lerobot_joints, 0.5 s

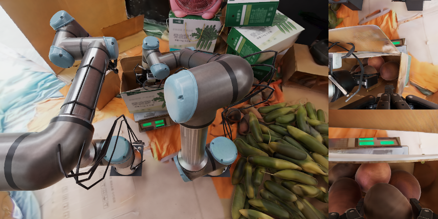R joints 112 -76 112 -128 -81 12, 421 131 282, -3 15 -99, -18 97 16, 75. L joints 92 -107 115 -102 -112 -9, 378 268 465, 6 -37 -93, -17 91 -38, 0. Camera -198 5 1128, 47 3 -88, 1 -100 -2
{"right_j1.pos": 111.7, "right_j2.pos": -76.3, "right_j3.pos": 112.4, "right_j4.pos": -127.6, "right_j5.pos": -81.4, "right_j6.pos": 11.7, "right_grip.pos": 85, "left_j1.pos": 91.8, "left_j2.pos": -106.6, "left_j3.pos": 115.4, "left_j4.pos": -102.0, "left_j5.pos": -112.3, "left_j6.pos": -9.1, "left_grip.pos": 0}

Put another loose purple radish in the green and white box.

{"right_j1.pos": 111.7, "right_j2.pos": -75.5, "right_j3.pos": 112.8, "right_j4.pos": -128.8, "right_j5.pos": -81.4, "right_j6.pos": 11.7, "right_grip.pos": 40, "left_j1.pos": 91.8, "left_j2.pos": -106.6, "left_j3.pos": 115.4, "left_j4.pos": -102.0, "left_j5.pos": -112.3, "left_j6.pos": -9.1, "left_grip.pos": 0}
